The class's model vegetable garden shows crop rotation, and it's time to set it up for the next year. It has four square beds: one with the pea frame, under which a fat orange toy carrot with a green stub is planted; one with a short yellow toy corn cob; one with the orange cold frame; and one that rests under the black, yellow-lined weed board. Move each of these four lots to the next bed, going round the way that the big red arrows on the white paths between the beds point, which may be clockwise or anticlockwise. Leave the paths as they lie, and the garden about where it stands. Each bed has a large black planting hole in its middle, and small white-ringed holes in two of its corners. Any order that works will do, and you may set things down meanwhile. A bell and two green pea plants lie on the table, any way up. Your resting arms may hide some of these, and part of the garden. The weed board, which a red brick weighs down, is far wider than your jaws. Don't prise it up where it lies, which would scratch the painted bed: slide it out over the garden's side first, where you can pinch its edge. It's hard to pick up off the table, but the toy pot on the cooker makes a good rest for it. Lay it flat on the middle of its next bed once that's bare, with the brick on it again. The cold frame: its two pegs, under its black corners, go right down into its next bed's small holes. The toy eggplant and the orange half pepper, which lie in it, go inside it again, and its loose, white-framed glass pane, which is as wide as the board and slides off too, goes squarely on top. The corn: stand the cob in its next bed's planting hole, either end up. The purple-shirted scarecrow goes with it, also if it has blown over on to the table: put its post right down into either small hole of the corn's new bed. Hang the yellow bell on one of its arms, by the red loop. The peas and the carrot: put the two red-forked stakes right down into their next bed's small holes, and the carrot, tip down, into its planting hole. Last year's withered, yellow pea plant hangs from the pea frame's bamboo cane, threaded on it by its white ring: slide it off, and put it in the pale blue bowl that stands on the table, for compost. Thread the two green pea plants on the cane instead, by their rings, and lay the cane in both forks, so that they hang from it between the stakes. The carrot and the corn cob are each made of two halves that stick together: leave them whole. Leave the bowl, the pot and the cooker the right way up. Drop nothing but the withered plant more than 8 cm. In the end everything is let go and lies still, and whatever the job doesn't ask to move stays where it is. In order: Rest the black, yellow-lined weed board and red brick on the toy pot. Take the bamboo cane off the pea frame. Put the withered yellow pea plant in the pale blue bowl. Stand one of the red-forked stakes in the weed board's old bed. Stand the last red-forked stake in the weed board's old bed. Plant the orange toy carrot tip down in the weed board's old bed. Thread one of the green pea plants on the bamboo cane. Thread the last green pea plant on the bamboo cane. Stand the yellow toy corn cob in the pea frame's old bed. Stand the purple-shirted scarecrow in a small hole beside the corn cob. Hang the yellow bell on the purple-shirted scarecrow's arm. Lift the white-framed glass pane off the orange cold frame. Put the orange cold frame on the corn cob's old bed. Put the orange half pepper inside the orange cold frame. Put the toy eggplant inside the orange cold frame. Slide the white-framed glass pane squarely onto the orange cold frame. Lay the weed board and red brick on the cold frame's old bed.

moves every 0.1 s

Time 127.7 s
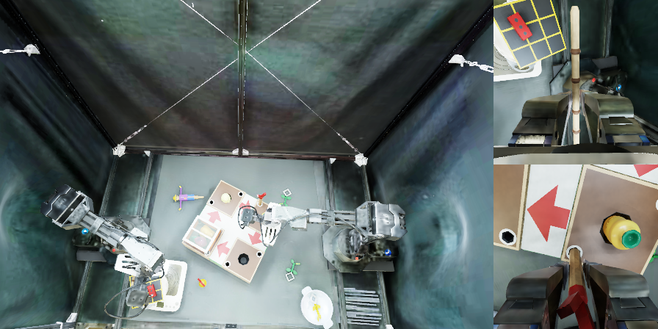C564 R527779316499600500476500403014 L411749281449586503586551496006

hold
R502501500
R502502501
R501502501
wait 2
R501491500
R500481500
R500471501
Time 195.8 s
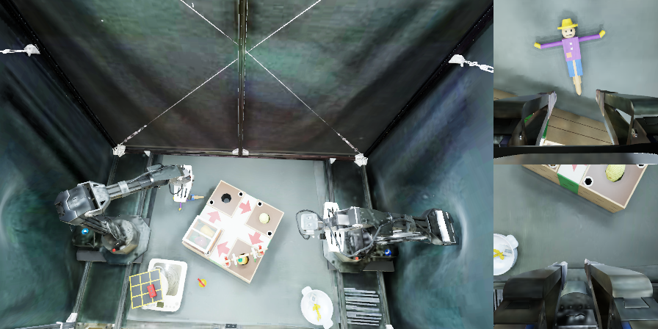C564 R565743306478598502497501400017 L441789360499600506498505400045

L477543503491481498500
L493542496495494500500
L497536495497498502500
L497522496
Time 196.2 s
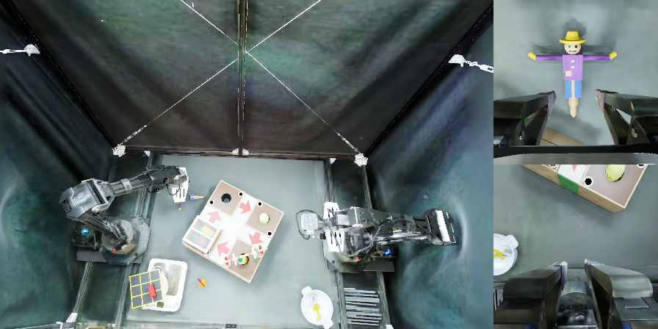C564 R565743306478598502497501400017 L438800361501600501509501400045

L497512496
L496507495
L496506495
L498504496
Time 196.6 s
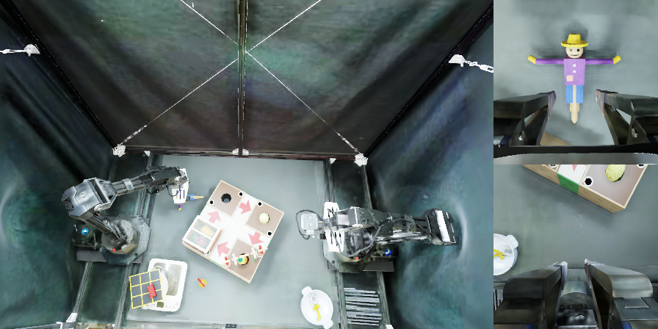C564 R565743306478598502497501400017 L437802360500600501509500400045

L499502498
L500501498
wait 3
L500511499
L499522498
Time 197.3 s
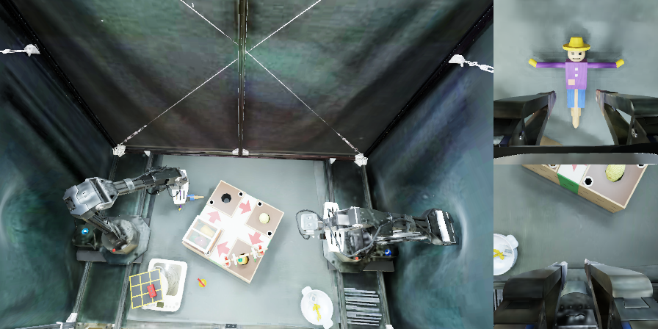C564 R565743306478598502497501400017 L437805359499600500509500400045

L500526499
L501525499499501500500
L502514500500501499500
L503504501
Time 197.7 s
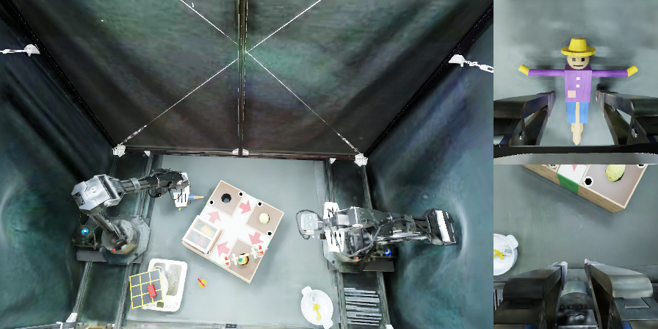C564 R565743306478598502497501400017 L437812359499600499509499400045

L502500502
hold
L502499501
hold
L501500501500501499467
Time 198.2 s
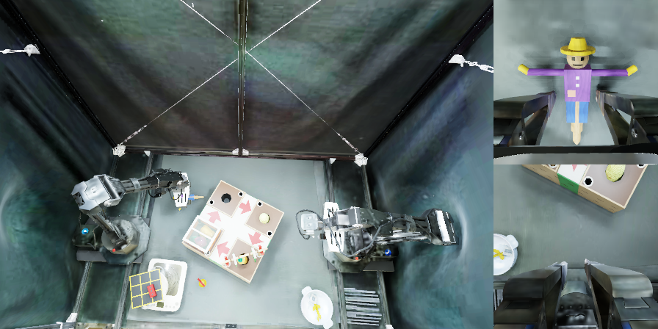C564 R565743306478598502497501400017 L437812359499600499509499400038

L502500501500500499467
L501500501500500499481
L501500500500500500488
L500500501500500500488
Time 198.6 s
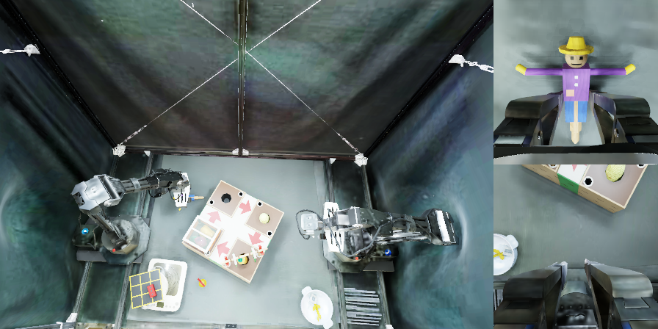C564 R565743306478598502497501400017 L437812359500600499509499400025

L500500501500500500488
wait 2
L500490500
L500479501
L502462504502501499490
L506449508504502498490
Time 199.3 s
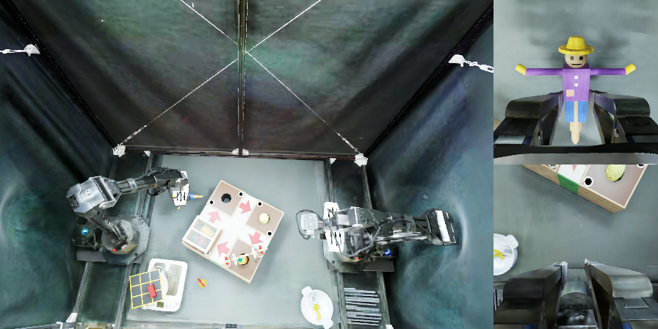C564 R565743306478598502497501400017 L437807359499600498508499400025

L521458531514512494490
L537471553524522490490
L549477564530528489490
L555477564532530489490
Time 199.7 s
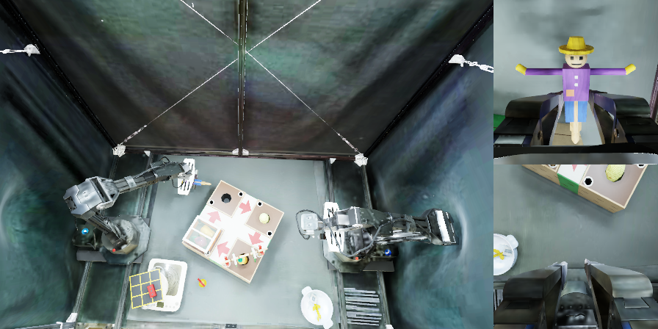C564 R565743306478598502497501400017 L449796376513597523484525404025

L559472559533531489490
L564465555535533489490
L568459546536535490490
L571454540537536491490
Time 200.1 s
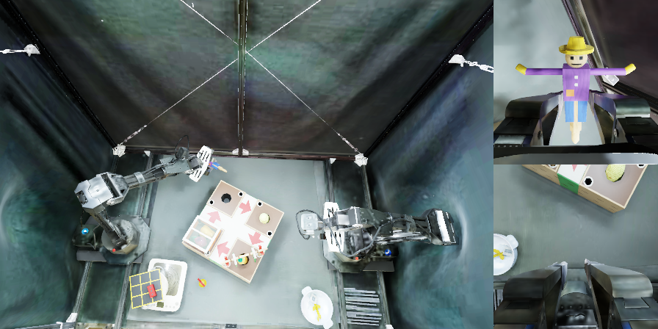C564 R565743306478598502497501400017 L470787394538579548456561435025

L573450528539538492490
L575446520540539492490
L575445506541541492490
L574445495542541492490
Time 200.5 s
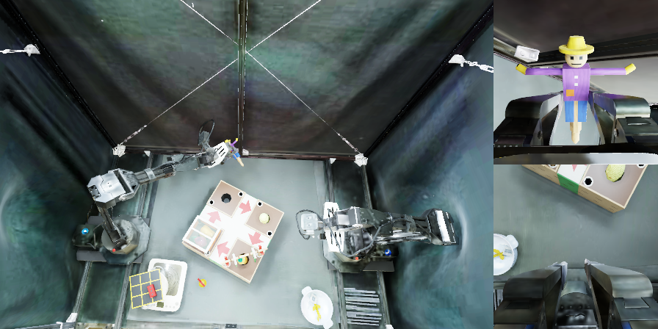C564 R565743306478598502497501400017 L494773401569550552444583494025

L569447482542541492490
L565449471542541491490
L557454459541542491490
L551458451541542490490
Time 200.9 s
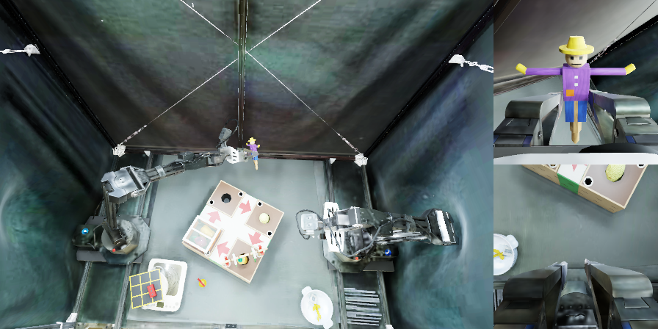C564 R565743306478598502497501400017 L515761392593523528464574557025

L541466442540542489490
L534471437539542488490
L522479432536542488490
L513484430535543487490
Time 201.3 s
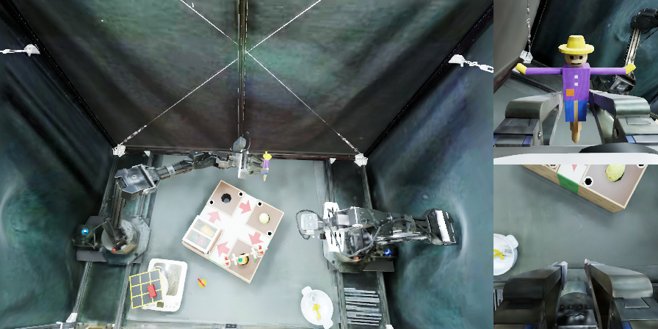C564 R565743306478598502497501400017 L525757375599509491504546589025

L501492431533543486490
L492499433531543486490
L485507445524537487490
L483512455518531489490
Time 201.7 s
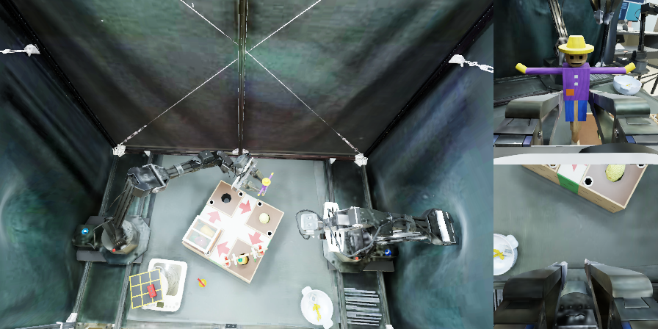C564 R565743306478598502497501400017 L522762351581508442557506582025

L490514473510518493490
L497514486505508496490
L501504494502503497490
L501494495501502497490
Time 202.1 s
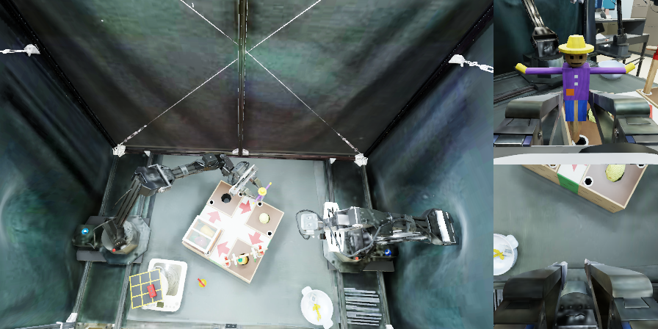C564 R565743306478598502497501400017 L520770347575509434566500575025

L501488495501501497490
L501485496501501497490
L501487496501501497490
L501486496501501497490
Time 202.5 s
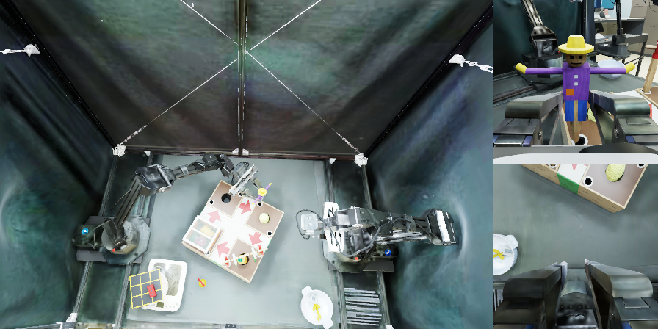C564 R565743306478598502497501400017 L520770347575509434566500575025

L501486497501501497490
L502487498501500497490
L501489499
L501491500
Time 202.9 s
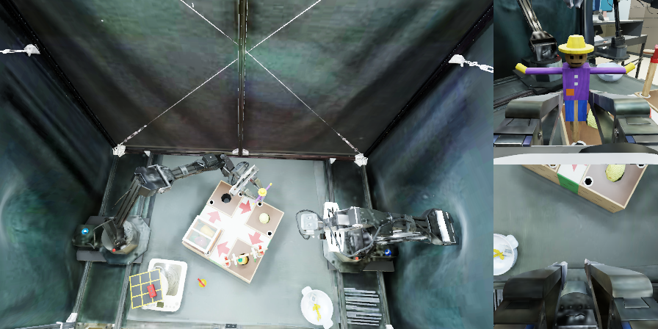C564 R565743306478598502497501400017 L520768346574508434567498574025

L500496501
hold
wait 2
L500503500499501501490
L500506499499502501490
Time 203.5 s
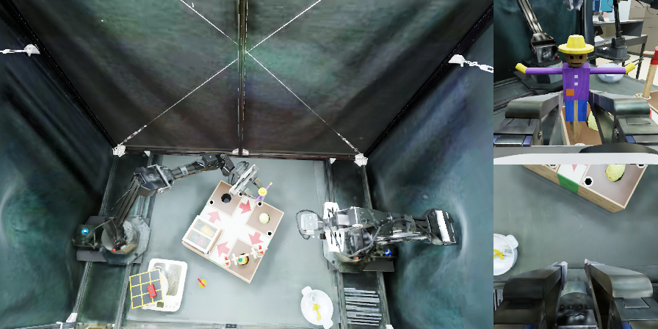C564 R565743306478598502497501400017 L520767346574508433567497574025

L498508498499503502490
L497513497498504503490
L498514498498503504490
L499513499498501503490
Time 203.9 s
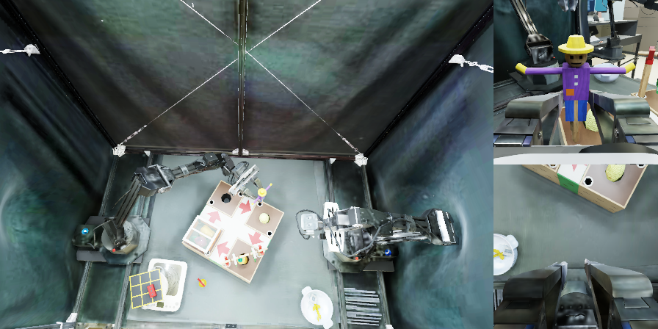C564 R565743306478598502497501400017 L520767345572508431569497572025

L500512500498500503490
L500511500498500503490
L499511500498500503490
L499512500498501503490
L500510500
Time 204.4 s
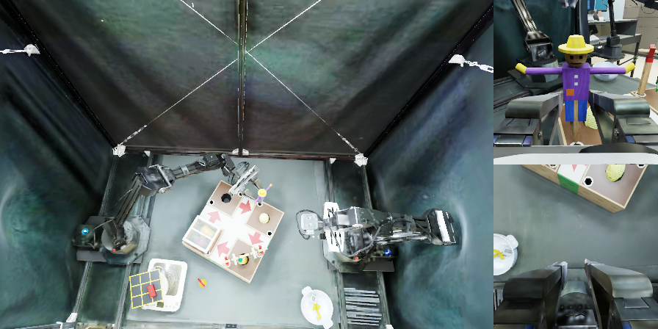C564 R565743306478598502497501400017 L520769345572509431569499572025

L500506500
hold
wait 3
L499503500
L499505500499500501490
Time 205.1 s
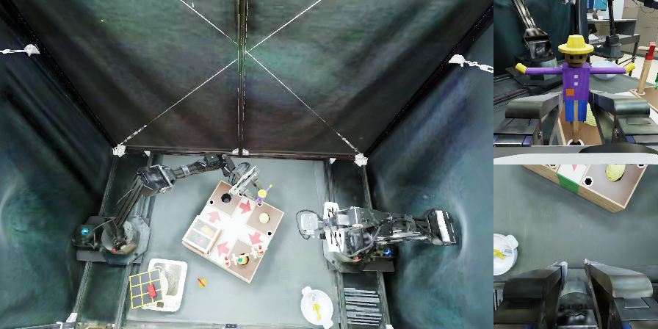C564 R565743306478598502497501400017 L520770345571509430570500572025

L499506500
L499506500
L499506500
L499508499
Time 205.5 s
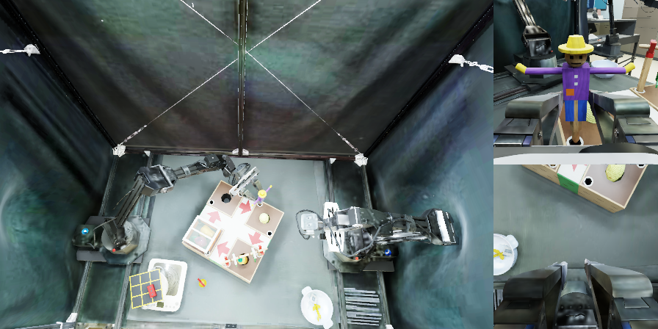C564 R565743306478598502497501400017 L520772345571509430570502572025

L499508500
L499508500
L499510499
L499508499
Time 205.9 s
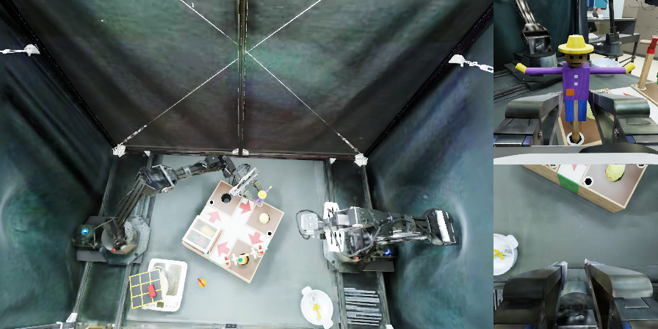C564 R565743306478598502497501400017 L520773345571509430570501572025

L499509499
L499511499
L499510499
L499510499
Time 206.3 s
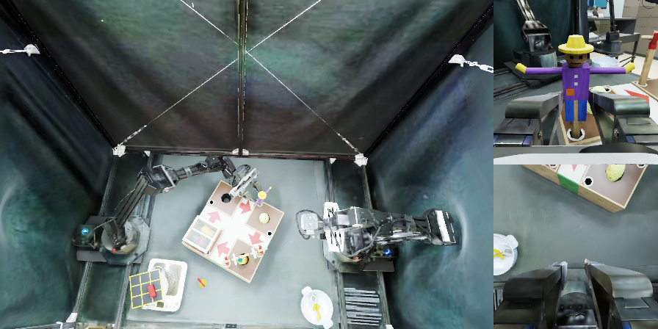C564 R565743306478598502497501400017 L520776345571509430570501572025

L499510499
L498510499
L499509499
L499509499
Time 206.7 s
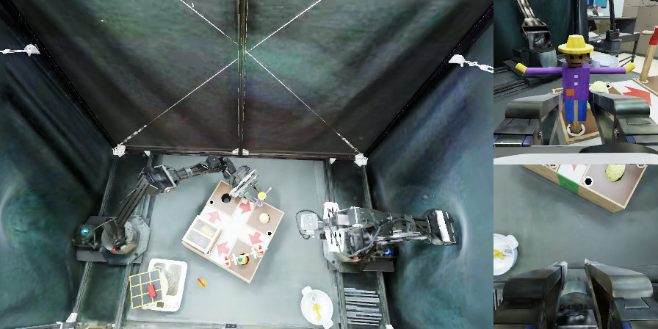C564 R565743306478598502497501400017 L520778345571509430570501571025

L499507500
L499506499
L499506499
L499506499
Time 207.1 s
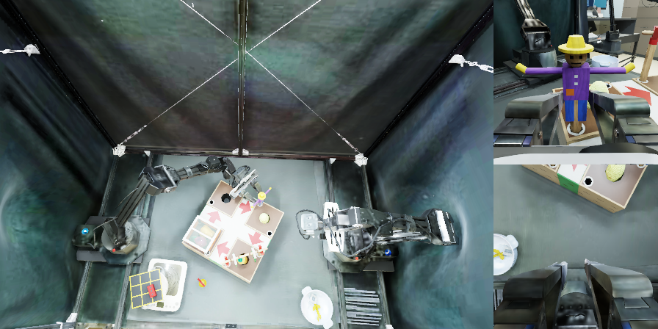C564 R565743306478598502497501400017 L520778345571508430570501571025

L499505499
L499506499
L499505499
L499505499
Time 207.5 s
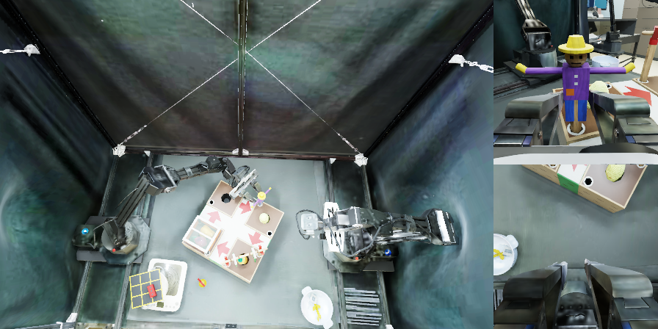C564 R565743306478598502497501400017 L520778345571508430570501572025

L500505498
L499505499
L500502499501500500515
L500499500501500499515
L500499500500500500510
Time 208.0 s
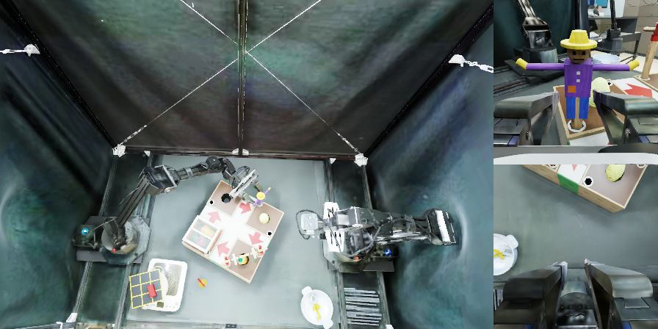C564 R565743306478598502497501400017 L520779345572509431570500572038

L500496500
L493495506
L485494514
L471489528
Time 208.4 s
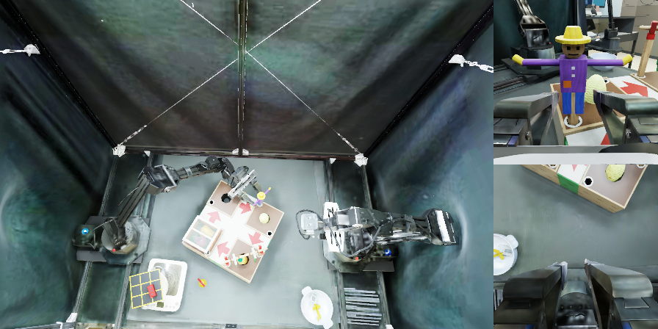C564 R565743306478598502497501400017 L517780346570509429571502571038

L461481542
L470451533500499498506
L484425518501499498506
L507415492502497499500
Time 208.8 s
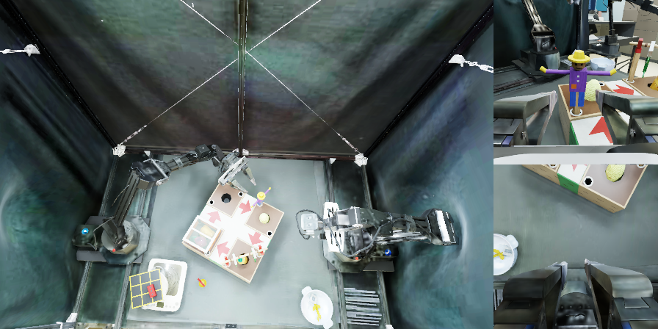C564 R565743306478598502497501400017 L509768357572509431569504573044

L523418475503494499500
L537434457502489500500
L545448444501486500500
L542459435499483502500
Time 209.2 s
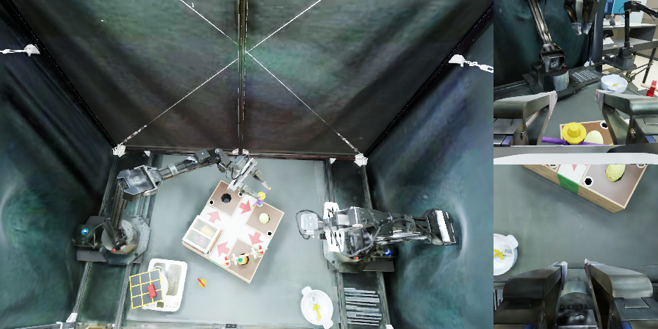C564 R565743306478598502497501400017 L522750342581512442558504581044

L537464432498482504500
L524464430497479504500
L513466429496476505500
L494469429494474507500
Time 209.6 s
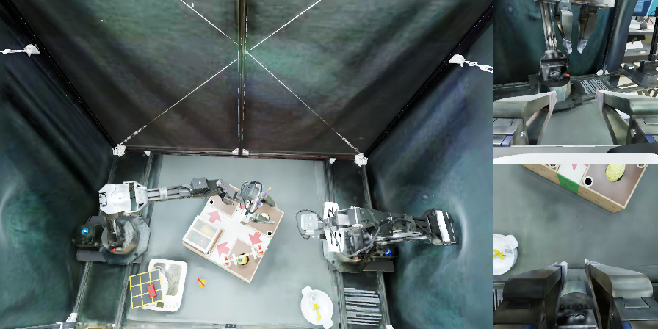C564 R565743306478598502497501400017 L530741317592518464534510593044

L479474430493473508500
L459482440493473509500
L445491449493473510500
L434499464494473511500
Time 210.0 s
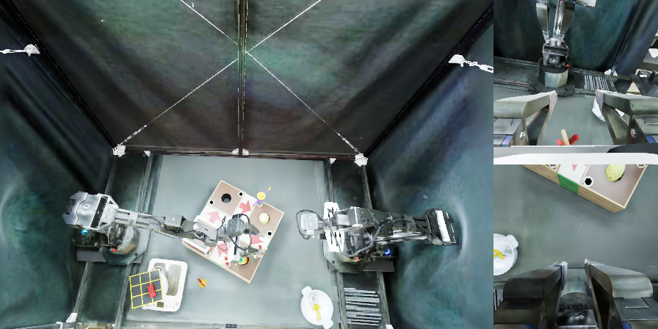C564 R565743306478598502497501400017 L515738295595529494501520598044

L428506473495473512500
L429512478496472513500
L432515481496470514500
L440516480497466514500
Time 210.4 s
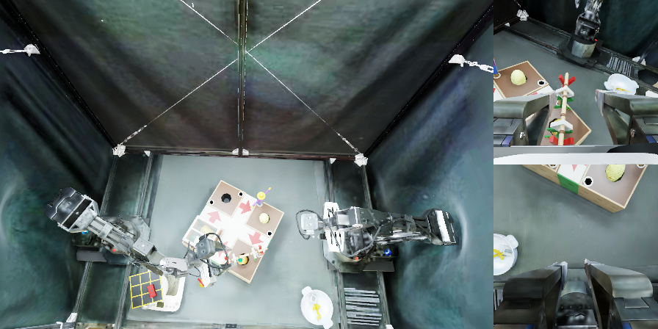C564 R565743306478598502497501400017 L493742287588543520468522592044

L445516477497464514500
L451516471496460515500
L454519466495456517500
L457532464495456517500
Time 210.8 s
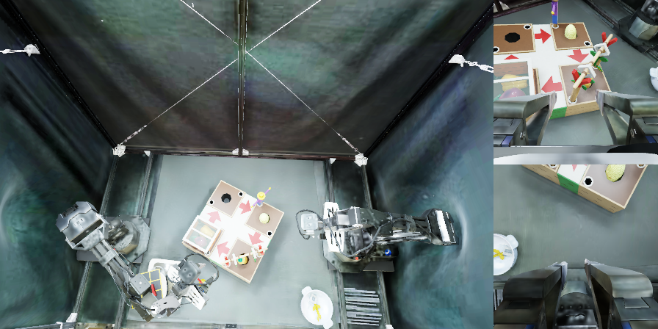C564 R565743306478598502497501400017 L471751276553563557421513560044

L457542463496458517500
L469557471497469512500
L479566479498478508500
L492571489499488503500
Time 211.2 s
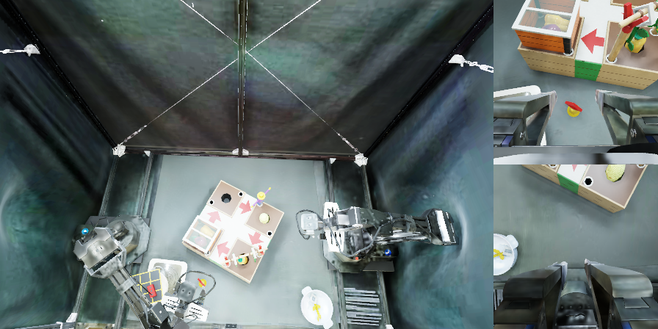C564 R565743306478598502497501400017 L459772266519571568404501527044

L498574496501495501500
L501568500
L502560500
L502545501
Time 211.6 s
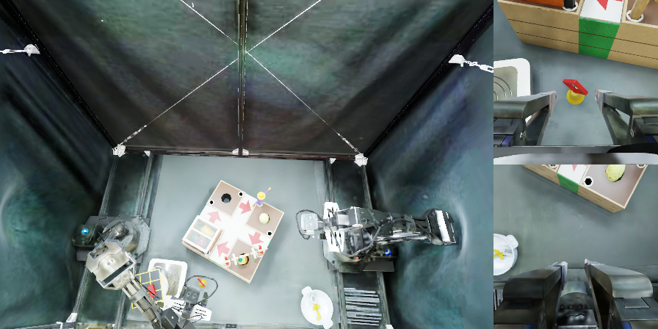C564 R565743306478598502497501400017 L459796266517571569403499524044

L502534501
L502517501
L501507502
L501500502
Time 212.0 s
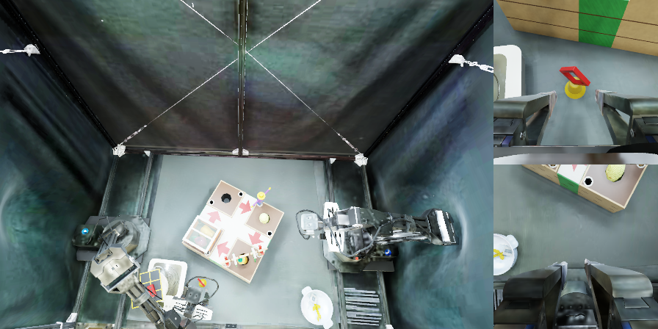C564 R565743306478598502497501400017 L459802265516571569403499524044

L501499502
L502499502
L502499502
L501499501
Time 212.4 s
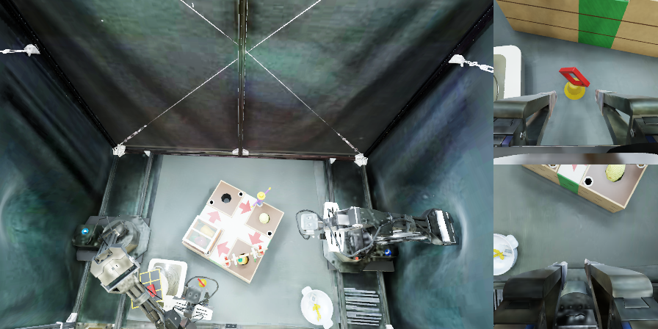C564 R565743306478598502497501400017 L459802266517571569403500524044

hold
hold
hold
L501508509
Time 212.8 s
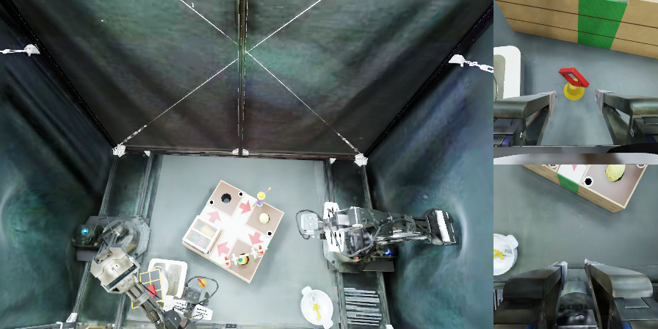C564 R565743306478598502497501400017 L459803266518570569403500524044

L501516517
L503519520
L505518520
L504511513
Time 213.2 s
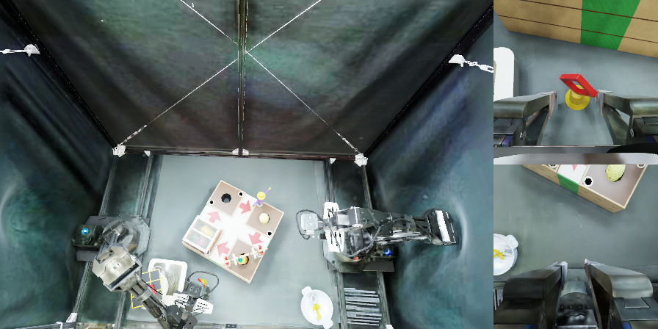C564 R565743306478598502497501400017 L459808271518570569403500525044

L503504506
L502501502
L502501502
L502501502
L502501502
L503500502499499500465
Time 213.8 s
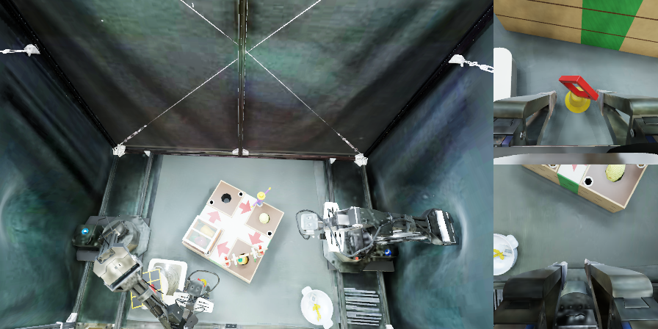C564 R565743306478598502497501400017 L459809272518570569403500525037

L502500502499499500465
L502500501499500500479
L502500500499500500489
L501500500499500500489
